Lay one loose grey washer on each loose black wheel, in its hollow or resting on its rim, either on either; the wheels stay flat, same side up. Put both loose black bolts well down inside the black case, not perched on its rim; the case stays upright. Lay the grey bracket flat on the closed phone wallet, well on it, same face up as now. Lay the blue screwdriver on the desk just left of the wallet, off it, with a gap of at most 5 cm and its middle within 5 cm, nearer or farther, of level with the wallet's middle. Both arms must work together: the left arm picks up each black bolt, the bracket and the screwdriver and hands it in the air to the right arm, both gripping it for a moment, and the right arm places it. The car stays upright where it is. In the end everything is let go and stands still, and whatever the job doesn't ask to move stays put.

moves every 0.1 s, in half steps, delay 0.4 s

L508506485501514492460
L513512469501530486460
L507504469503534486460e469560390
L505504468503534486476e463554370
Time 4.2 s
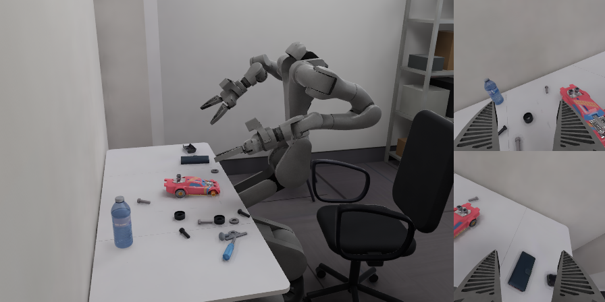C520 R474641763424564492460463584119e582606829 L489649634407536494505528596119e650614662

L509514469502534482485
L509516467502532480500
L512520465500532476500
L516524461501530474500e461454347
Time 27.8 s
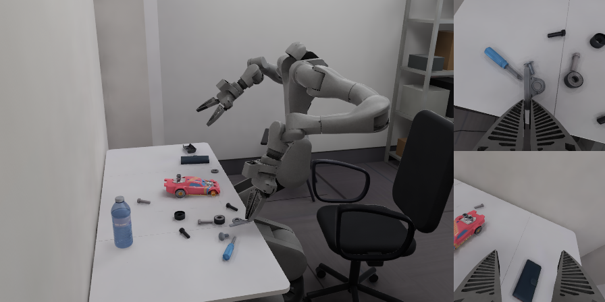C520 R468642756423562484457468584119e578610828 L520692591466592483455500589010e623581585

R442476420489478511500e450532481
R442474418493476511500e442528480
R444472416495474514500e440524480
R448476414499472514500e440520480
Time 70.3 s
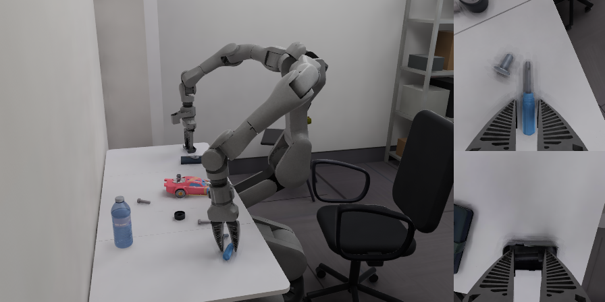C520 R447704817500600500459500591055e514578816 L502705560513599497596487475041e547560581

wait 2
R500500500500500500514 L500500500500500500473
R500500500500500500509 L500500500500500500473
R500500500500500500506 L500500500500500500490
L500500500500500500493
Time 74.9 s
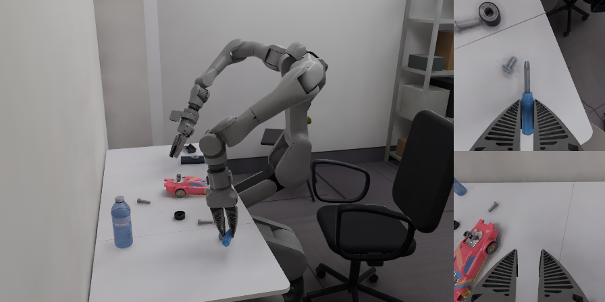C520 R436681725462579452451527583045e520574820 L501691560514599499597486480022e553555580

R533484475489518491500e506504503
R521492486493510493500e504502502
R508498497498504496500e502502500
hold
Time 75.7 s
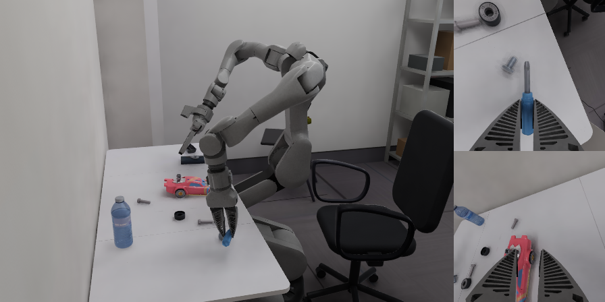C520 R447669706454573449476545586045e522575822 L501691560514599499597486480022e553555580

hold
L498500504e498500502
L489500513504498502490e496498502
L475498530508496505490e492498503
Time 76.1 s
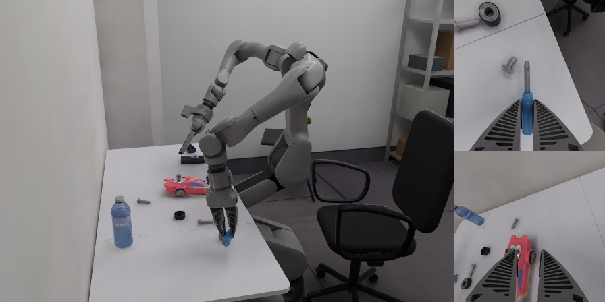C520 R447669706454573449476545586045e522575822 L501691560514599499597486480022e553555580

L462496542509494507490e490496503
L448492557513492511490e487494505
L437490570517490514490e485492507
L426484581519486514490e481492508
L419480590521484514490e479492510
L416478598523484514490e477492510
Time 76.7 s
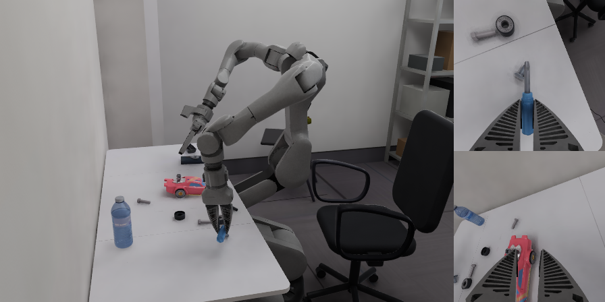C520 R447669706454573449476545586045e522576822 L495690567509599506598492482022e551554581

L409470605524482517490e475492512
L406466611527480515490e473492513
L404460615529478513490e470492515
L404458617531476511490e468494517
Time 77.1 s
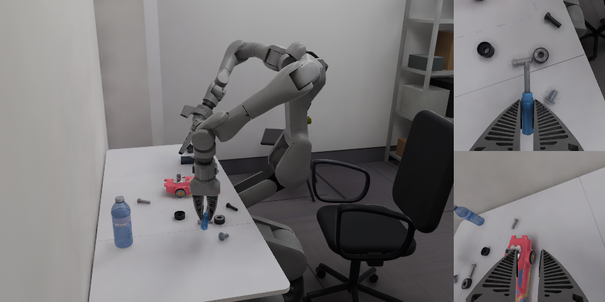C520 R447669706454573449476545586045e522576822 L478686585497598521600505493022e547552582

L408456615531474509490e468494519
L410456614529472507490e468494519
L415456610530472503490e466494521
L423458609532472501490e464498522
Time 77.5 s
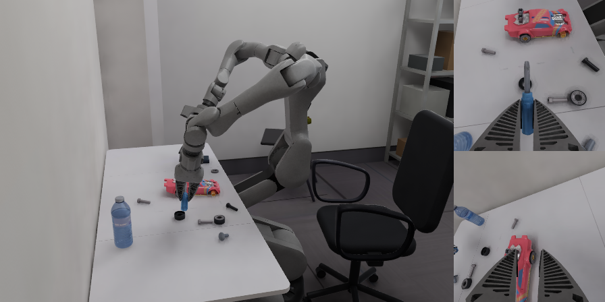C520 R447669706454573449476545586045e522576822 L457677608480590539598516512022e542550585

L429466603530470497490e465498525
L438470600529470493490e465500525
L448480597529470489490e465502525
L459492592528472485490e465504527
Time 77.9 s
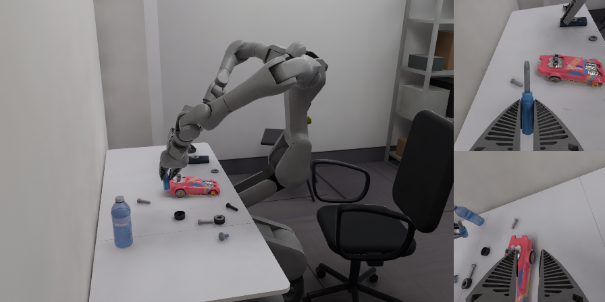C520 R447669706454573449476545586045e522576822 L437666631466577554592516536022e536549589

L469500589526472481490e465504527
L481510587524474478490e467506527
L493516586522476476490e469506527
L504524585521476472490e471506527
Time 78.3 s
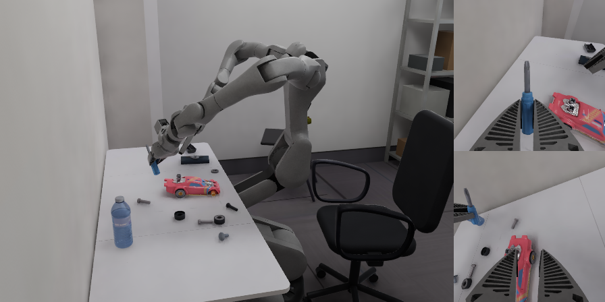C520 R447669706454573449476545586045e522576822 L423658651455566560581501559022e529549594

L514528584519478472490e471508527
L524534581517482470490e473508525
L532534580515484469490e475510526
L539536576513486469490e478510524
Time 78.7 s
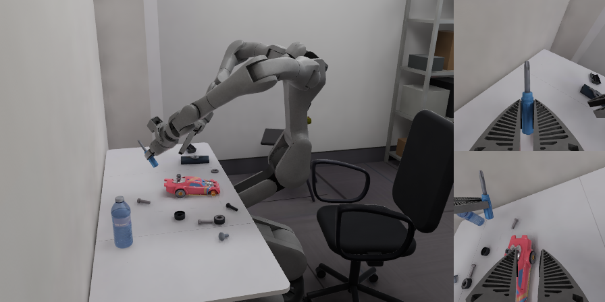C520 R447669706454573449476545586045e522576822 L417658668452562562565478572022e523550599

L547534573511490471490e480510522
L548532567511492473490e482510520
L548528563509492475490e484508519
L547524555506494477490e486508517
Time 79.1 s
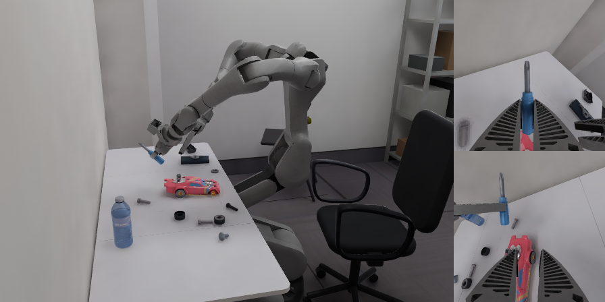C520 R447669706454573449476545586045e522576822 L420663683455563563547457577022e518551604

L545520549506498480490e488506515
L538518540506498484490e491506511
L529512531503498488490e493506507
L520506520503500492490e496504504
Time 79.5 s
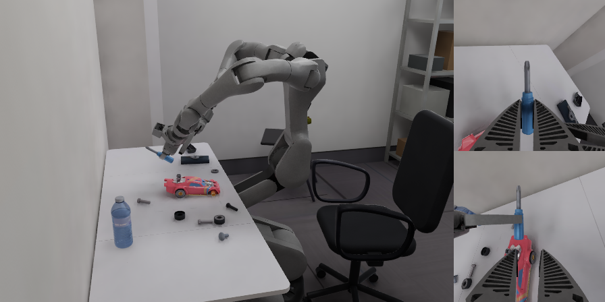C520 R447669706454573449476545586045e522576822 L428669695462566564532444577022e514553608

L513504511e498502502
L507502507
L506500505
L504500502
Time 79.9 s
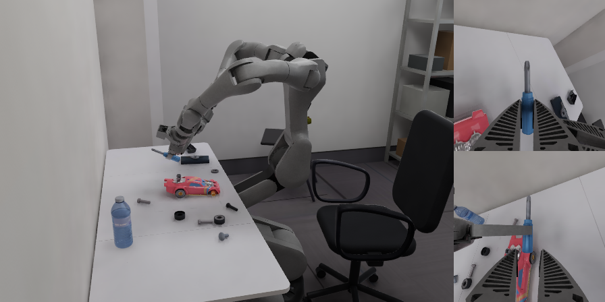C520 R447669706454573449476545586045e522576822 L434671701467568565525439576022e513553610

L504500502
hold
hold
hold
hold
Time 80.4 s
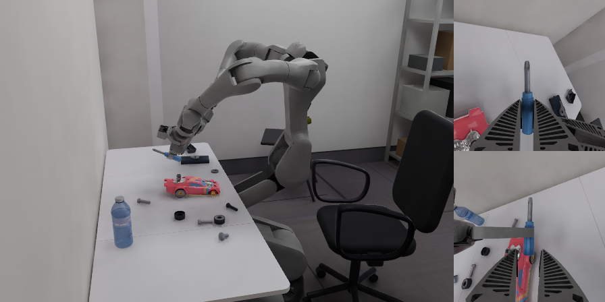C520 R447669706454573449476545586045e522576822 L435671702468568566524439575022e513553610

L509486511e507490495
L523460526502496502490e516476485
L525450531e520472482
L513470515e513484489
L500488504
L496496500
L496498500
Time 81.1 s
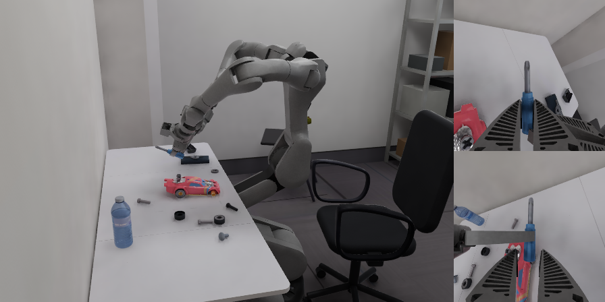C520 R447669706454573449476545586045e522576822 L438668706467567566523438575022e514552609

L496498500
L496496500
hold
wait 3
R500500498500500500469
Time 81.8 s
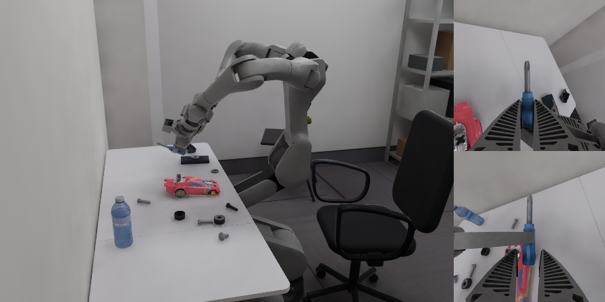C520 R447669706454573449476545586045e522576822 L439665707466567566523438575022e515550608

R500500498500500500469
R500500500500500500487
R500500500500502500491
R500500500500502500491
R500500500500500500491
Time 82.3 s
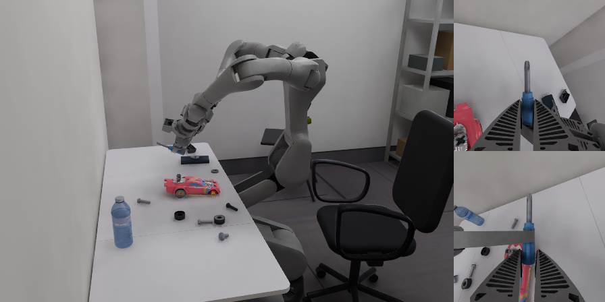C520 R447669706454573449476545586026e522576822 L439665707466567566523438575022e515550608

hold
hold
hold
hold
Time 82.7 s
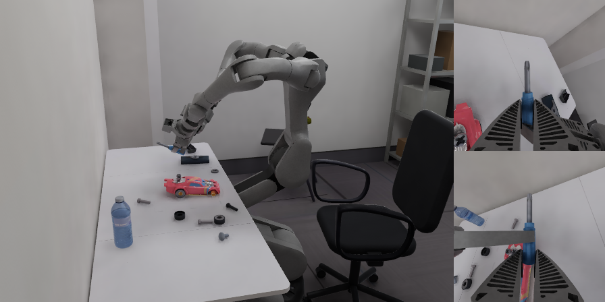C520 R447669706454573449477545586025e522576822 L439665707466567566523438575022e515550608

L502502500500500500519
L500502500500500500519
L500500500500500500513
hold
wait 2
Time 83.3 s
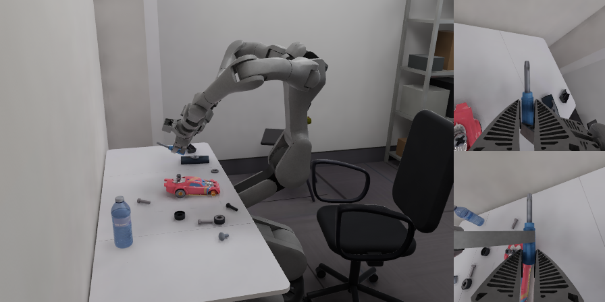C520 R447669706454573449477545586025e522576822 L439665707466567566523438575026e515550608

hold
L510482481
L520464464
L515462469500500500536
L506464482500500502536
L503482490498500500518
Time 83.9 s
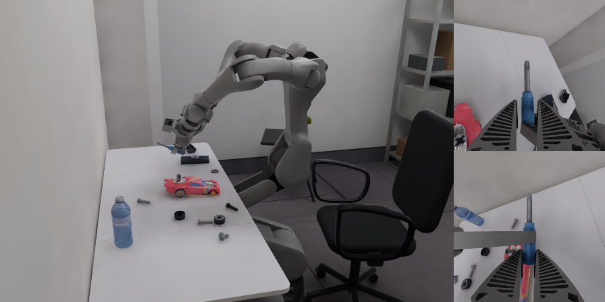C520 R447669706454573449477545586025e522576822 L439665707466567566523438575039e515550608

L502496496
hold
hold
hold
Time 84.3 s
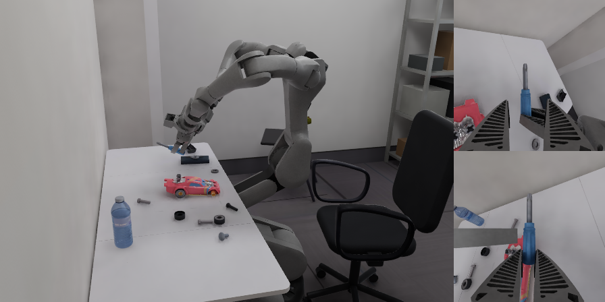C520 R447669706454573449477545586025e522576822 L441658702466567566523438575072e521546603

hold
R514526525509502493490e500496500
R547584595532504477490e496480498
R585626679558506460490e490462495
R604606725569506455490e489450493
R597558717564502460490e493450493
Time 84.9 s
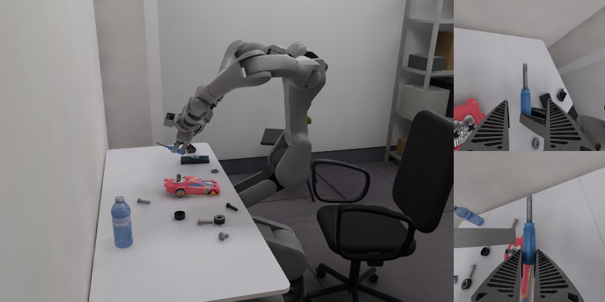C520 R448670707455574450477545586025e522575821 L442657701466567566523438575073e521545603

R559518651543500474490e495462493
R516498564517500492490e498482498
R496496516
R498500504
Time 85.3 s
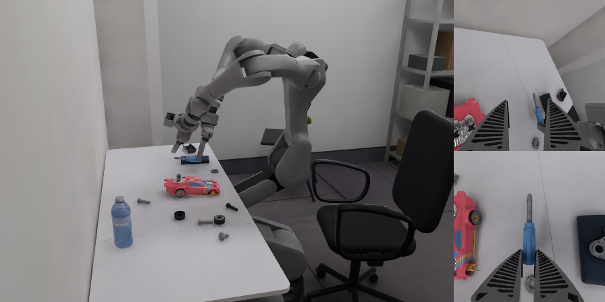C520 R468692743479597485490513599024e521569821 L442657701466567566523438575073e521545603

R500500504
R500500504
R500500504
hold
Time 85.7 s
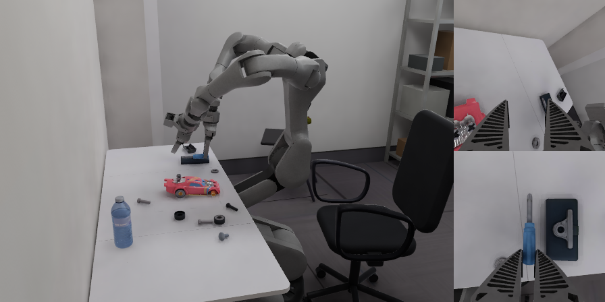C520 R473693756486599498490501600024e521565820 L442657701466567566523438575073e521545603

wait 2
L515510491496504500500e505500494
L552536465486510497500e514498485
L603570430473520493500e529494473
L643590398461530492500e540492464
L666594372452536493500e551492457
L674588353450538495500e559496454
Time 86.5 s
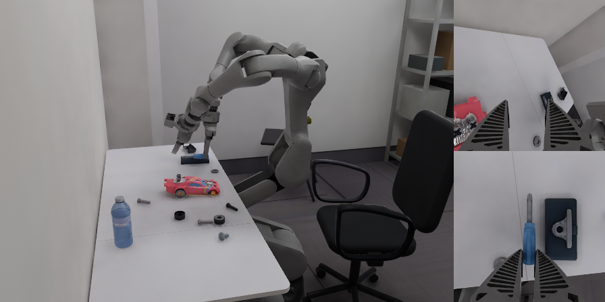C520 R473693757486599498490500600024e521565820 L444660700468569564524440576073e522545602

L662572347450540497500e563500454
L637552355454540501500e562506458
L607536372459538504500e558510462
L574520399467532507500e549512469
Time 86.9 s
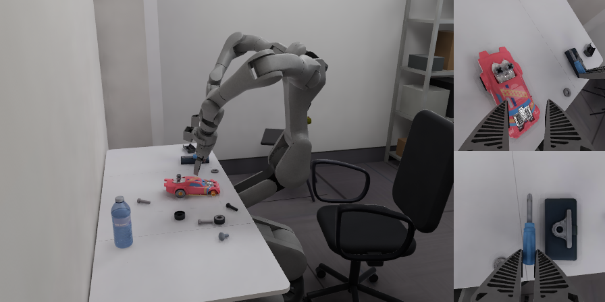C520 R473693757486599498490500600024e521565820 L475680676485588545539463585073e530544595

L548510426475524508500e538510478
L522500462485516507500e523506486
L503496488494508503500e511504495
hold
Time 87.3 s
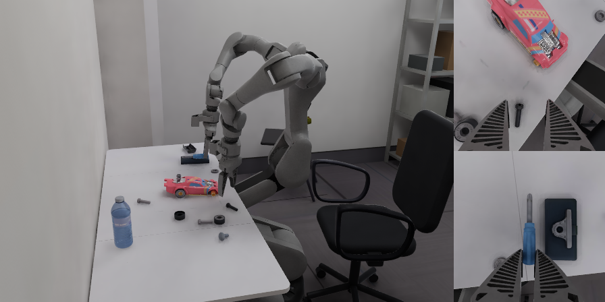C520 R473693757486599498490500600024e521565820 L502691646493598517561491578073e541545587

hold
hold
hold
hold
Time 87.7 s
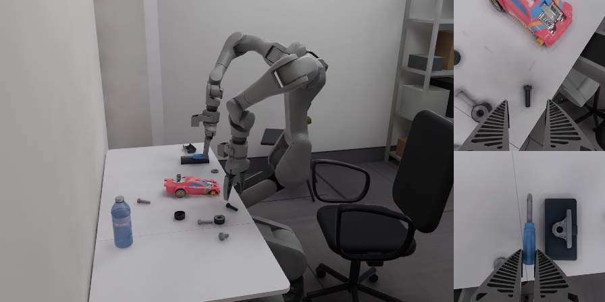C520 R473693757486599498490500600024e521565820 L506692638491599508569500573073e545546585

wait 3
R500508500 L498512500500500502460
R500514500 L496522502502500502460
R500518500 L499524506502500500476
R498512498e487492491 L504518504
R498510498e487490489 L500516502
